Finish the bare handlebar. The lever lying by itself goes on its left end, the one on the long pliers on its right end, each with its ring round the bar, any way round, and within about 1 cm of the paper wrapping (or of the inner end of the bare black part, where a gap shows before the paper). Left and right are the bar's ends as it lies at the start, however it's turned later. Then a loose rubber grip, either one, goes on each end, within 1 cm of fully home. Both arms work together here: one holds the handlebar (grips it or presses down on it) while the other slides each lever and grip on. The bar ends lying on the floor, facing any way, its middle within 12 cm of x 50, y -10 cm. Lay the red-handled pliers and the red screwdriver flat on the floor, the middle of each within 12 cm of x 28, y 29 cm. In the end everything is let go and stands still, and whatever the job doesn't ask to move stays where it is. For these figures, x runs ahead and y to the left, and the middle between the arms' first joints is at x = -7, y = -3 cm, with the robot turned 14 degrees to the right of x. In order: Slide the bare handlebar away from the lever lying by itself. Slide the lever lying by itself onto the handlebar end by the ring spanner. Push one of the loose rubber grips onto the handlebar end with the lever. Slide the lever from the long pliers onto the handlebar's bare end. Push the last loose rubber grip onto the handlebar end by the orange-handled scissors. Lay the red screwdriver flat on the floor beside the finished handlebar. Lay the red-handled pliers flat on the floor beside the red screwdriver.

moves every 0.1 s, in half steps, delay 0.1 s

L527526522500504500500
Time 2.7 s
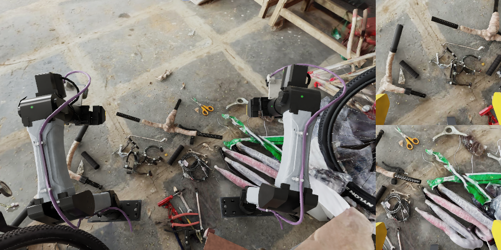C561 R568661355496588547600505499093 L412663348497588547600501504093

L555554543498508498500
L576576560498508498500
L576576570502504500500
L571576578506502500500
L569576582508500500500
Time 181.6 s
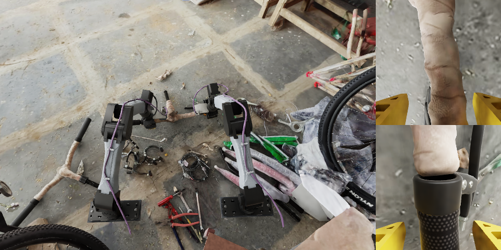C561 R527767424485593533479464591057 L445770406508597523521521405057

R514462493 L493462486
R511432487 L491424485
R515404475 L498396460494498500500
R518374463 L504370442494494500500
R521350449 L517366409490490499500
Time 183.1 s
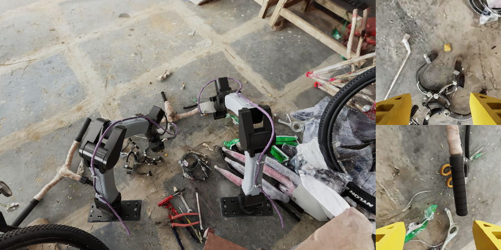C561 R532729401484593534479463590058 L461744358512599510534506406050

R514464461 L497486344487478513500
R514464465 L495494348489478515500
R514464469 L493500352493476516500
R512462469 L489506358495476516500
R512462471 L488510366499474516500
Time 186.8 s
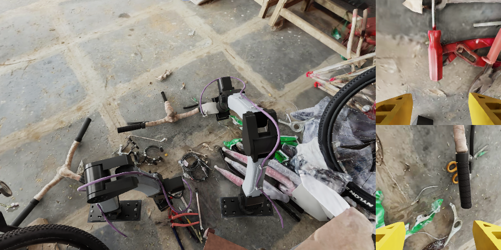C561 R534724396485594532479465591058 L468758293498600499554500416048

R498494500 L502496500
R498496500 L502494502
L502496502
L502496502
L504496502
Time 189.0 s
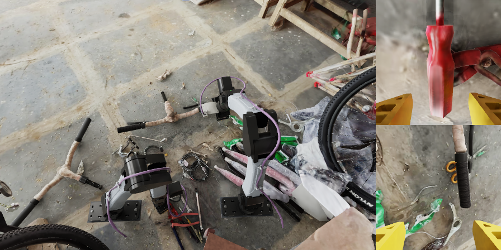C561 R534724396485593533479465591058 L465776292496600498555501416048

L519508511502502494500
L517508511502502494500
L517508511502502494500
L517508511502502494500
L517508511502502494500
L517508511502502494500
L517506509502502494500
L514502505
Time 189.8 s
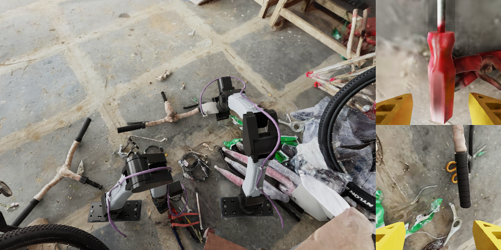C561 R534724396485593533479465591058 L465777293496600499555501416048

L508500504
L504500502
hold
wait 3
L502506500500500500493
L502512500500500500493
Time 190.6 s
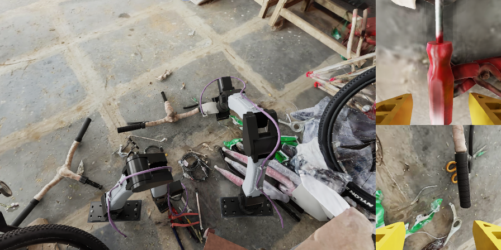C561 R534724396485593533479465591058 L467777293498600499554500416048

L500514498
L500510498500500500495
L502504500500500498495
hold
hold
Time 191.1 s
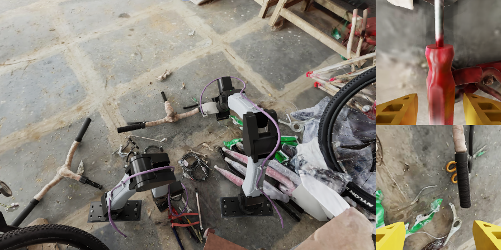C561 R534724396485593533479465591058 L467779293499600499554500416038

hold
hold
L498508498498500502508
L498514498498500502508
L498512498500500502505
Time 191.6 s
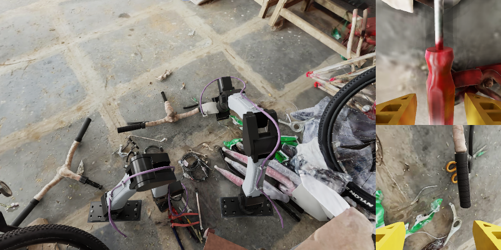C561 R534724396485593533479465591058 L467780294499600499554500416042

L500510498
L500510496
L498508496500500500460
L498508496500500500460
L494506504504500504476
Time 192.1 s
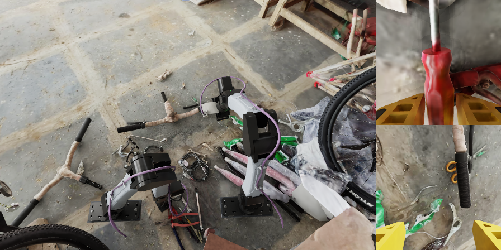C561 R534724396485593533479465591058 L468780293500600498554498416023

L492506500502500504479
L492506500502500504479
L494506500502500504479
L494506500
L494506500
L494506502
L494506500
L494506500
L494506500
L494506500
L494506500
L492468508
L491430513
L488396527502498504490
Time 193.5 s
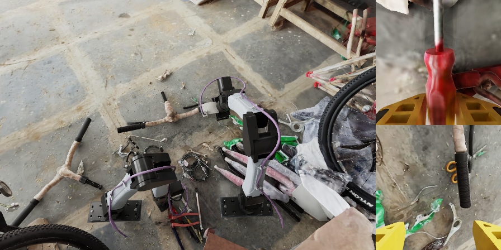C561 R534724396485593533479465591058 L468779294500600498554499416022

L482382533502496504490
L457400555499488512490
L438418570495482518490
L433430592493474518490
L438430602495472512490
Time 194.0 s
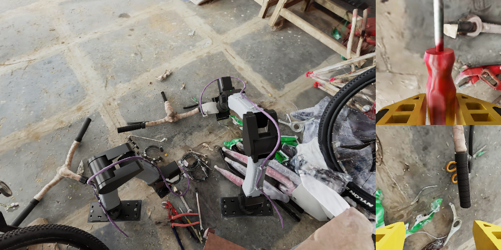C561 R534724396485593533479465591058 L468760308504600502564499424022

L436432604495472510490
L434432602494470508490
L426436595494466506490
L419442587494464506490
L406452572492462506490
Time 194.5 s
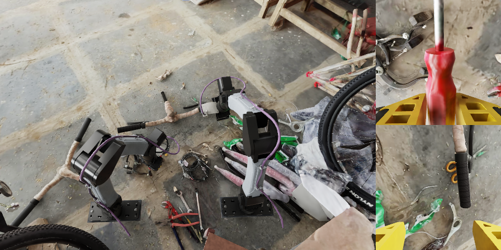C561 R534724396485593533479465591058 L456749334501600503584500445022

L401460560490460505490
L392476545488458505490
L388486533488458505490
L383496517488458503490
L378500511490456503490
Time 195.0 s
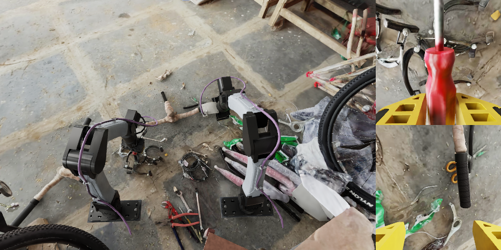C561 R534724396485593533479465591058 L435744350500600502597501476022

L372508500492458500490
L371514492494458500490
L371522482494462500490
L373526482498464500490
L373530482502468502490
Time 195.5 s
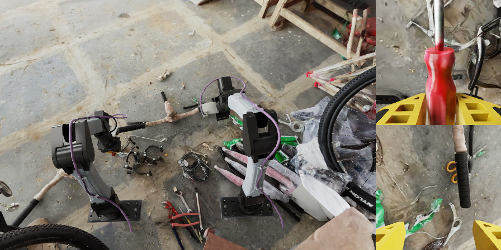C561 R534724396485593533479465591058 L408748349500600497600500510022

L371532484504470504490
L379536483504474504490
L385540483504478504490
L413550487504484504490
L436558494504490506490
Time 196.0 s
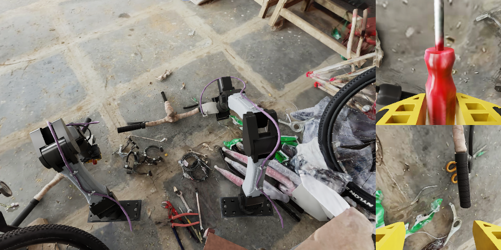C561 R534724396485593533479465591058 L383757342502600496594500534022

L462564504504498506490
L475566512506502506490
L481560517506502506490
L485554517506500506490
L487544517506500506490
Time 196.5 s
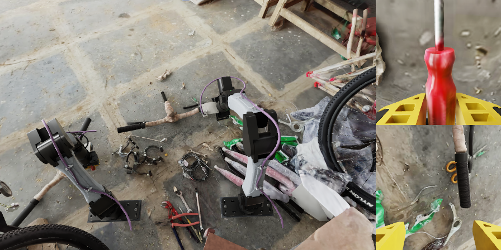C561 R534724396485593533479465591058 L378770340502600495593500537022

L487536517506500506490
L487526517506500504490
L487522517504500504490
L489516515
L493512510
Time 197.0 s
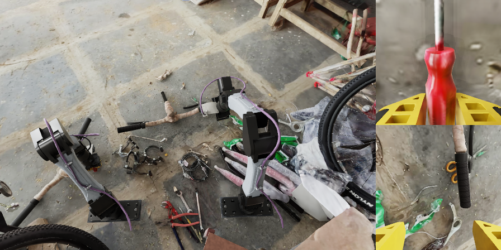C561 R534724396485593533479465591058 L377778341501600497593500537022

L494508508
L496506506
L496504506
L496502506
L496500506
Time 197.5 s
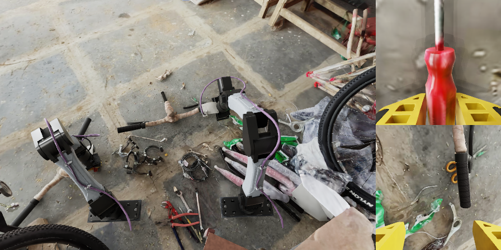C561 R534724396485593533479465591058 L377780341500600497593501537022

L496500506
L496500506
L498500504
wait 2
L500504502
L500508502
L500508502500500500520
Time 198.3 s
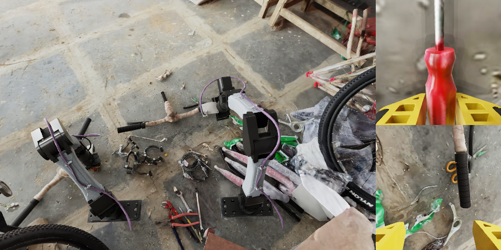C561 R534724396485593533479465591058 L376780342500600498593501537022

L498504502500500500520
L498500504502500502517
hold
hold
hold
